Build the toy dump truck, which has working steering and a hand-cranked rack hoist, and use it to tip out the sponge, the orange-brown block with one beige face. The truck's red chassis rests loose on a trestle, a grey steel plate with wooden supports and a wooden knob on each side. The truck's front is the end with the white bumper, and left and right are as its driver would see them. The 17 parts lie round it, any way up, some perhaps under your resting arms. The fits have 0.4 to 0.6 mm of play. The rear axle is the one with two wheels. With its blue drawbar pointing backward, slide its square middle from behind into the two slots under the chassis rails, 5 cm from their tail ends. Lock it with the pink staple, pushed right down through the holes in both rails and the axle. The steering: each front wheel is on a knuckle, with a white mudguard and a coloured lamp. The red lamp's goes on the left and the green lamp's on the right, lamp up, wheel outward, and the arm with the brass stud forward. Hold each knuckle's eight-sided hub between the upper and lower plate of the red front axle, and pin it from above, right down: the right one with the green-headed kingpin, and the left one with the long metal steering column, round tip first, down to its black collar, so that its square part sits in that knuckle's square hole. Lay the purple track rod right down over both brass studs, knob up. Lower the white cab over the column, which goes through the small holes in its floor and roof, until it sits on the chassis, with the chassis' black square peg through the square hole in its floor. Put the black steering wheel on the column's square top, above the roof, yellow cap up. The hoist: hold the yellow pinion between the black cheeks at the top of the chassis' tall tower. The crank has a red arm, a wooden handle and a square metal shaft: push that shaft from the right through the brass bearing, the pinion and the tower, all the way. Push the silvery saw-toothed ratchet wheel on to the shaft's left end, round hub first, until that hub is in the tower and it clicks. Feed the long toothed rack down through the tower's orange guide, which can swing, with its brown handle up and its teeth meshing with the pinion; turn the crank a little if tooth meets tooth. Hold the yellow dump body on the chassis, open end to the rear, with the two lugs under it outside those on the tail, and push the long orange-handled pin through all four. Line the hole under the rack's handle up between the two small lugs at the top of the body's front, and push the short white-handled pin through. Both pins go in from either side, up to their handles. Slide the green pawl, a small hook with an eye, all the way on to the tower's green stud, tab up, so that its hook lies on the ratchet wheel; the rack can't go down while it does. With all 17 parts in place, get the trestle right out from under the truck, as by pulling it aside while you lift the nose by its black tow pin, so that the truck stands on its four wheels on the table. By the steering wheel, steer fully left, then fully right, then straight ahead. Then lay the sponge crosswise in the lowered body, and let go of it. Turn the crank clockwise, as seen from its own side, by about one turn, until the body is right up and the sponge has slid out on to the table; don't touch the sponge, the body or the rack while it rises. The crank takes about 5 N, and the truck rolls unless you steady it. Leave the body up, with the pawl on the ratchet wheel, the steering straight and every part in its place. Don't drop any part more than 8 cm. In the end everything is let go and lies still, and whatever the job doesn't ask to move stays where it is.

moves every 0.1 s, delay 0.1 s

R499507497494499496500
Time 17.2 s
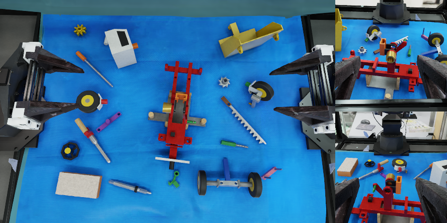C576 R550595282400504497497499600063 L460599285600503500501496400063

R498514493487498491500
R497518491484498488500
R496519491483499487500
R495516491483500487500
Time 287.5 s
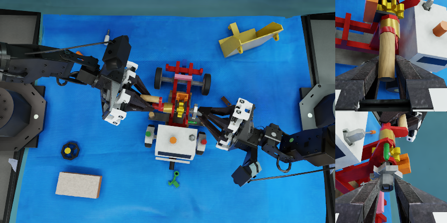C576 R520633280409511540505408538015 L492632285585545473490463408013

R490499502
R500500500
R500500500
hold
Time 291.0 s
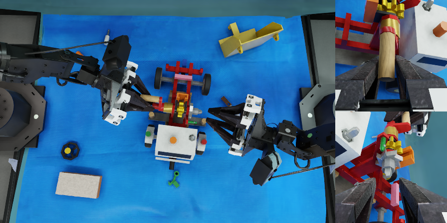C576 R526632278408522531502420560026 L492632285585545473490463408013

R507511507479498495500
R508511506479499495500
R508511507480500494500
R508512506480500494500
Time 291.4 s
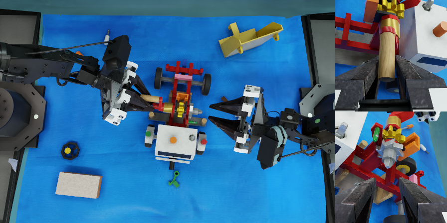C576 R527633280408532523499439580026 L492632285585545473490463408013

R508512507480501493500
R508513507480501493500
R509513507480502492500
R509513507481503491500
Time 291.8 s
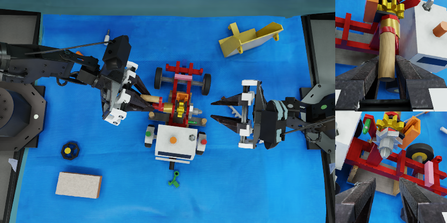C576 R529634282411542515498463593026 L492632285585545473490463408013

R509513507481504490500
R508512507481505490500
R506510506481505490500
R504509506482506490500
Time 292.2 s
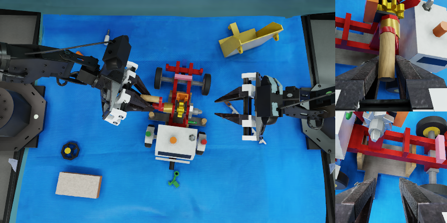C576 R532636285417555508501488599026 L492632285585545473490463408013

R505509507484506489500
R505508508484507488500
R505508508485508487500
R505508508485508486500
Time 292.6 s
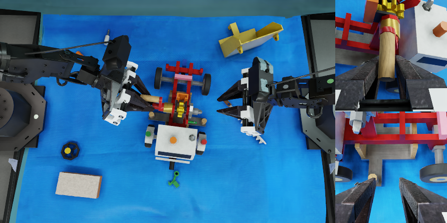C576 R533638287425566502510508599026 L492632285585545473490463408013

R504508507486509486500
R504508507486510485500
R505510507488510483500
R505511507489510482500
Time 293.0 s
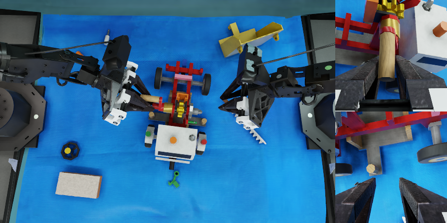C576 R535639290437578497525523594026 L492632285585545473490463408013

R506511508491510482500
R506510508493510482500
R506510508494510481500
R506510508495511481500
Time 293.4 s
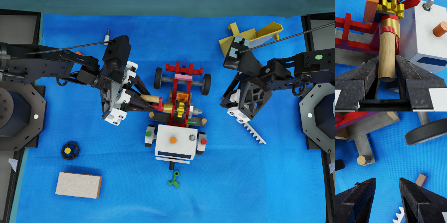C576 R536641292454589495542526587026 L492632285585545473490463408013

R505510507497511480500
R505509507498511480500
R505509506500510480500
R506509506501511480500
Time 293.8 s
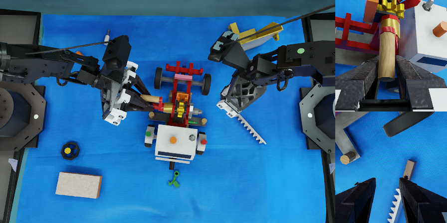C576 R538644295475597497560518578026 L492632285585545473490463408013

R506509505502511480500
R506509504503510480500
R505509504504509483500
R505509503504507486500
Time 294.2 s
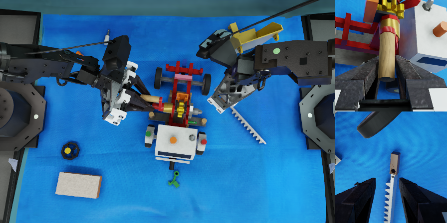C576 R540646298497600502573501568026 L492632285585545473490463408013

R504509502503505488500
R502509501502503492500
R502510500501501496500
R501509500
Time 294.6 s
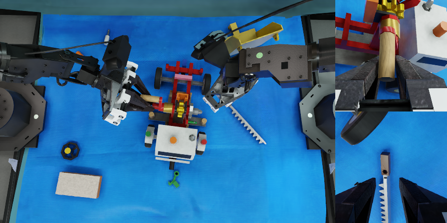C576 R540648299509600505577490563026 L492632285585545473490463408013

R501508500
R503507499
R503506499
R504505499
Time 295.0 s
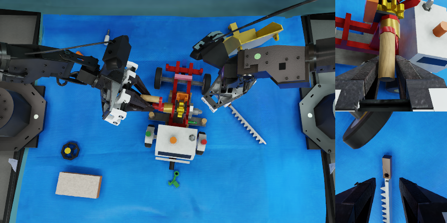C576 R540649300508600505577491563026 L492632285585545473490463408013

R504506499
R504505499
R503504498
R503503498
R502502499
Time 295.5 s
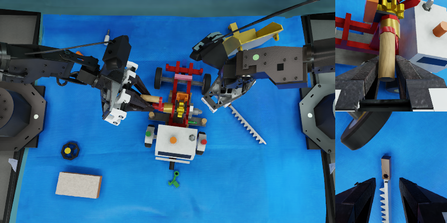C576 R540650300509599506577490563026 L492632285585545473490463408013

R502501499
R500500499
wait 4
R501509501
R502516501501499499500
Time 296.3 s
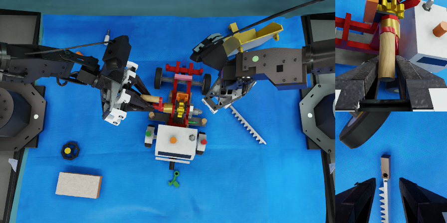C576 R541651299510599506577489563026 L492632285585545473490463408013

R502519501
R502513501
R502511501
R501510501
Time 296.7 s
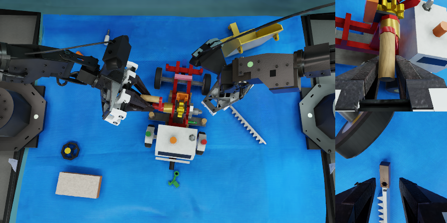C576 R541656299511599507576488564026 L492632285585545473490463408013

R501510502
R501509502
R501508502
R502508502
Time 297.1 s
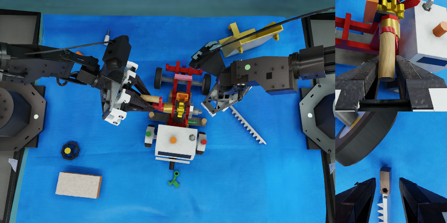C576 R541659299511599507576488564026 L492632285585545473490463408013

R502508502
R501506502
R502503502
R501501502
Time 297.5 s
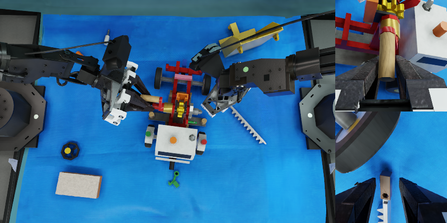C576 R542661299511599507576488564026 L492632285585545473490463408013

R501501502
R501501502
hold
hold
R501500502
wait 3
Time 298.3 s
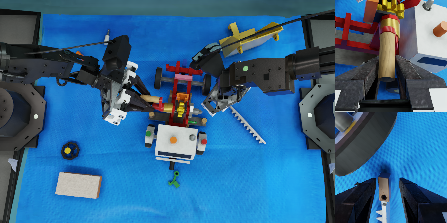C576 R542662300511599507576488564026 L492632285585545473490463408013

hold
R500500499500500500474
R500500500500500500474
R500500499500500500487
R500500499500500500488
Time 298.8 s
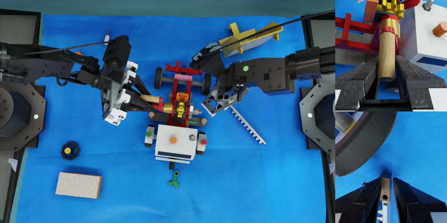C576 R542662300511599507576488564012 L492632285585545473490463408013

R500500500500500500488
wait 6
R500500500500500500514
R500500499500500500507
R500500500500500500505
hold
hold
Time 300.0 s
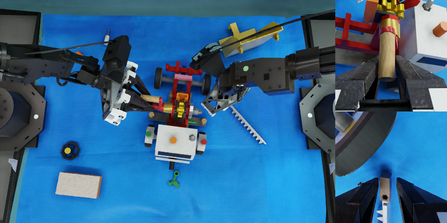C576 R542662300511599507576488564020 L492632285585545473490463408013

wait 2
R500501499504500496500
R501502498507500492500
R498501497510499490500
R496500497511499490500
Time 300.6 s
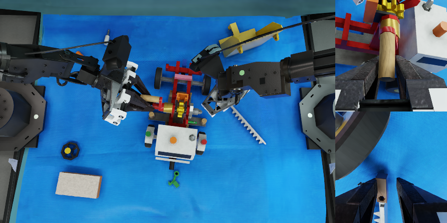C576 R543663300518598511576479562020 L492632285585545473490463408013

R495499498507499494500
R496499498503499497500
R496500499
R496500498
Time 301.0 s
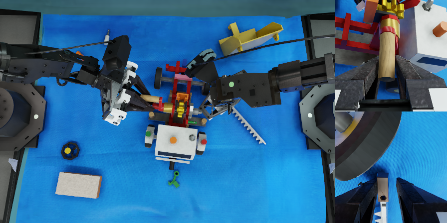C576 R543663300525595519574469560019 L492632285585545473490463408013

R496500498
R500500500
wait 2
R499499500
hold
R499499499500500500480
R498498499500500500480
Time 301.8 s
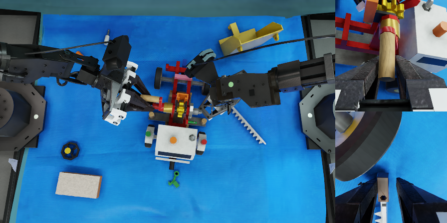C576 R543663300525595519574469560015 L492632285585545473490463408013

R498498499500500500489
R498499499500500500489
R498499499500500500489
R497498499
R498499499
R497499499
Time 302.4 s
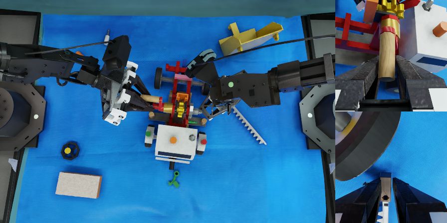C576 R544663300526595519573468560011 L492632285585545473490463408013

R497499499
R498499500
hold
hold
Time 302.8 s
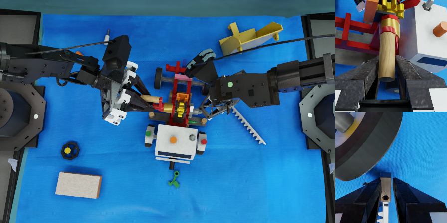C576 R543663300526595519574468560011 L492632285585545473490463408013

R500490499 L500500499500500500518
R501481499 L500500500500500500518
R507470498499497505490 L500500500501500500514
R512463497497494511490
R514467496496492515490 L487493504
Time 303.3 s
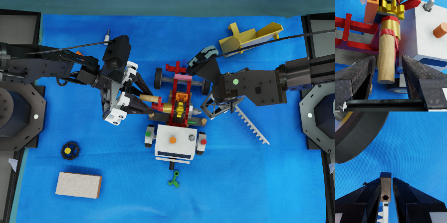C576 R544656299523596518573471561011 L492632285585545474491463408029

R513473496496492518490 L475486509500501500500
R509483498497494513490 L476487508
R506483498498494514490 L476487513500505498500
R506482498498493516490 L475485513500510497500
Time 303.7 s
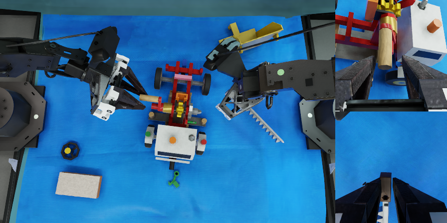C576 R547647297503599515571487569011 L487627287585544472488464408029

R503477498498492520490 L482485515500515495500
R503477499499492521490 L490488512500518494500
R500477499500492521490 L498489510499521493500
R498477498500492521490 L501491510498521493500
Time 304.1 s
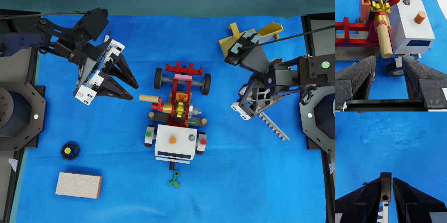C576 R548638295478597512565505576011 L482621291581538456468466412029

R496477498501492521490 L503492511498521494500
R494477499502492520490 L505494511497521494500
R492476500503492520490 L510497511497521494500
R490476500504492520490 L514498512496521494500
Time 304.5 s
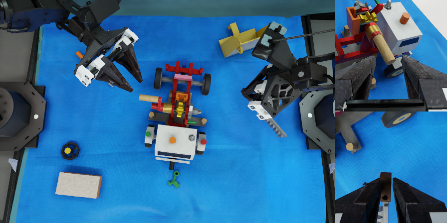C576 R546628294453588509553520583011 L483618295569530434443468425029

R489475499505492520490 L515500513497520493508
R488474499506492520490 L515500512497520492508
R487473498506492520490 L515500512498520492509
R487473498507492520490 L515500512499520492506
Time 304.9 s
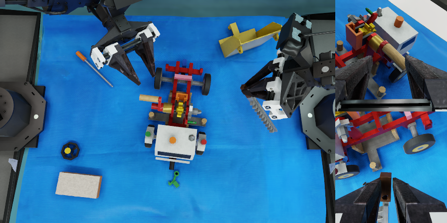C576 R543618292432573507537526589011 L489618299552523418422472443037

R486471498507493520490 L515500510499520491507
R486471499508494520490 L515501508499521491500
R486470498509494520490 L518504502497522492500
R485468498510494520490 L521508498496522494500
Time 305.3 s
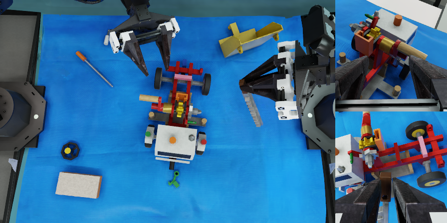C576 R538607291415553506522525594011 L495619303532517407409481465045

R482467496510495519490 L522510495496522494500
R479466496510495519490 L522509494497522493500
R485479497507497512490 L514505496498514495500
R482477498508497512490 L512503495500512494500
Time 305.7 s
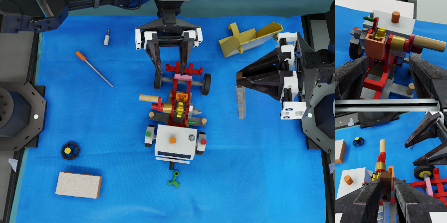C576 R533596290406532505511519598011 L503624303508512401401487490045

R476471499510498514490 L514503496501512492500
R476471499509498513490 L512503496501512493500
R473471499507499513490 L509504490501511494500
R471472499507500512490 L507504487500509495500
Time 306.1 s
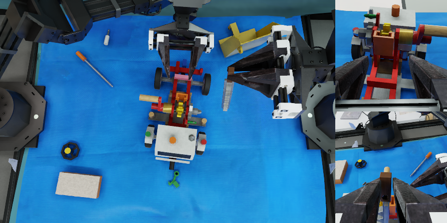C576 R527589289402519504506510599011 L508627303495514401400495504045

R471473499507500512490 L506504485500508495500
R478479499505500510490 L505501488500506496500
R480484501504501508490 L503497493500503497500
R481488501504501506490 L501496497
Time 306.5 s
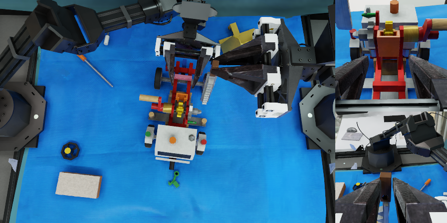C576 R519582288400507505505503600011 L510630299487515402401499513045

R482490501503501505490 L500495499
R484492501503501505490 L500495499
R487492502503501504490 L500495499
R489492501502501504490 L500495499
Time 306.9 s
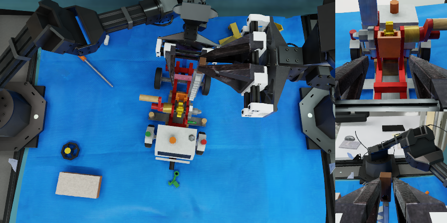C576 R514580288400502505505500600011 L510630298487515402401500513045

R491493501502500504490 L500495499
R493497501501500503490 L500495499
R495502502 L500495500
R496502502 L500495499
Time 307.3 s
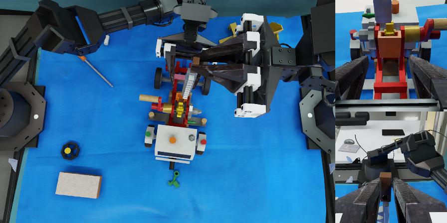C576 R511579288400500505505498600011 L510630298487515402401499513045

R497501503 L500495499
R498501502 L500495500
R499501503 L500497500
R499501503
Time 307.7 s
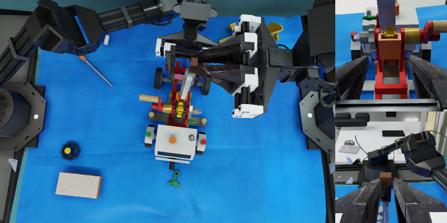C576 R511579288400499505505498600011 L510629298487515402401500513045

R499500503
R499501503
R499500502
R500500502
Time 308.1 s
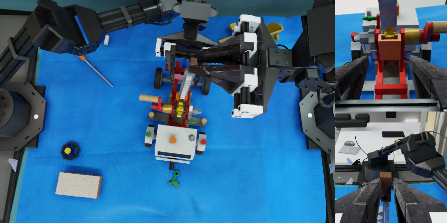C576 R511579288400499505505498600011 L510629298487515402401500513045

R500501502
hold
hold
hold
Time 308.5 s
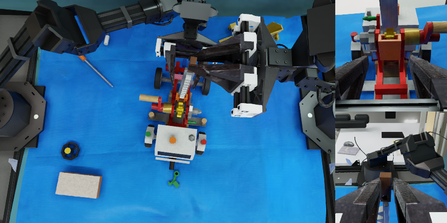C576 R510579288400498505505498600011 L510629298487515402401500513045

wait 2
L499500497500500500493
L498500494500500500493
L498501490
L499502488
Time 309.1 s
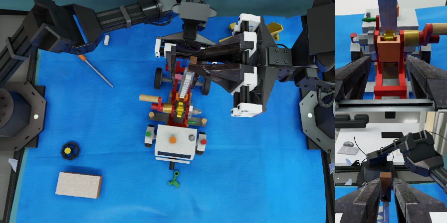C576 R510579288400498505505498600011 L510629297488514402401500512039

L499503488
L499503489
L499503492
L499502492
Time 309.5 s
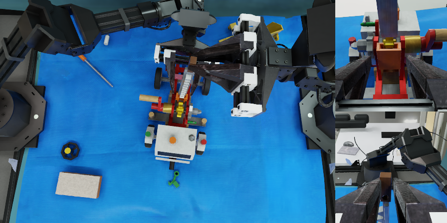C576 R510579288400498505505498600011 L509629294488514402401500513039

L499502491
L499502493
L499502496
L500501498
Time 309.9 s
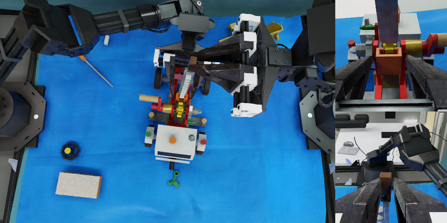C576 R510579288400498505505498600011 L509629292488515402401500513039

hold
hold
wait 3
L500501500500501500461
L500500500500501500461
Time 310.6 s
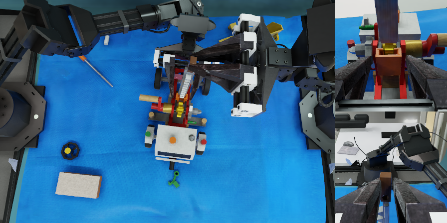C576 R510579288400498505505498600011 L509629291487515402401500513033

L500501500500500500474
L500501500499500500474
L500501500499500500474
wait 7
R498502500499501499490 L500500499502500500490
R496504501498502497490 L500500498505500499490
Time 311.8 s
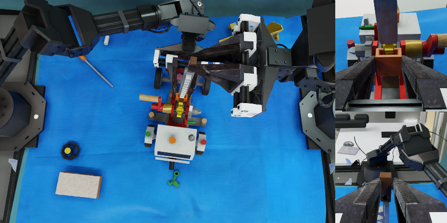C576 R510580289400499506506499600011 L509629291487515402401500513026

R496502500 L500500498508500499490
R497498498 L500500498510500499490
R498493496 L499500498507501499490
R498493496 L500501499505500499490
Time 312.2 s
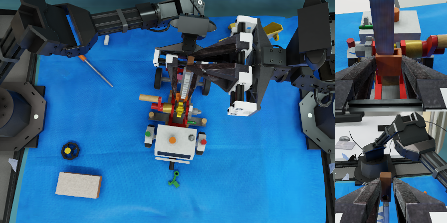C576 R510582290400502508508501600011 L509629291487520403401500513026

R498493496 L500501498504500500490
R499492495 L500500499504500500490
R499495496 L500501499503500500490
R499496498
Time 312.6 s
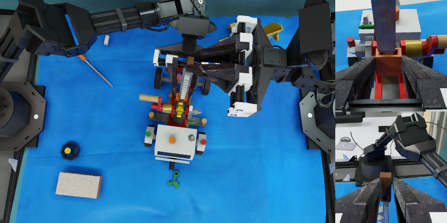C576 R510581289400502508508500600011 L509629291487522403401500514027

R500498500
hold
hold
hold
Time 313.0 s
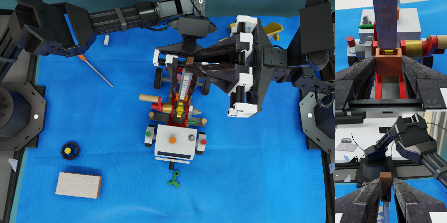C576 R509581289400501507507500600011 L509629291487523404401500513027

hold
R500501500500499501490
R501503500
R501507500
R501510502
R501513502
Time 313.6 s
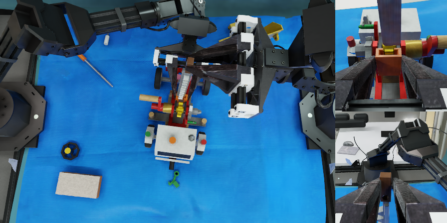C576 R509580288400499506506500600011 L509629291487523404401500513027

R500513502
R501515502
R501516502
R501515502
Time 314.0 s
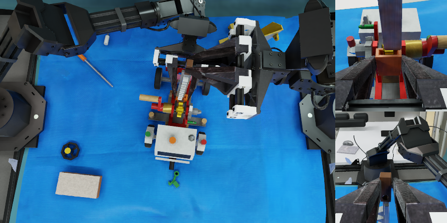C576 R509582288400499506506499600011 L509629291487523404401500513027

R501515502
R501518502
R501519502
R501521502499500497490
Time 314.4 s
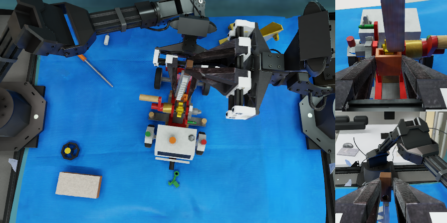C576 R509582288400496506506500600011 L509629291487523404401500513027

R501524502499500496490
R500524502499500496490
R501526502499500495490
R501529503499501494490
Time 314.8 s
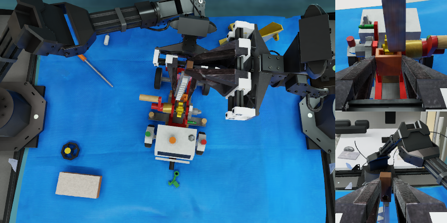C576 R509582288400494506506499600011 L509629291487523404401500513027

R500529503499501494490
R500500500500500500490
hold
R500504501
